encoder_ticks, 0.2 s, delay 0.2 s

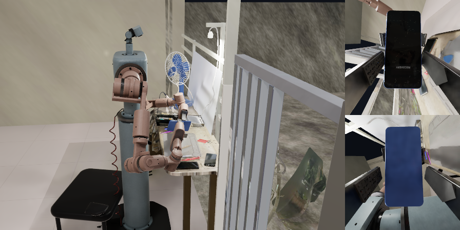R joints -99 53 57 -103 134 49 -7, 263 -86 179, 15 99 5, -26 9 -96, 82. L joints -94 -93 122 -97 -82 68 149, 298 -45 172, -16 -99 -5, -27 10 -96, 71. Camera 1 -1767 875, 13 93 -34, 99 -14 0
927,2652,2699,876,3568,2602,1967,82,974,995,3440,943,1115,2823,3747,71

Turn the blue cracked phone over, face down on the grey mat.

931,2659,2693,877,3561,2596,1971,55,973,995,3440,943,1114,2822,3745,55
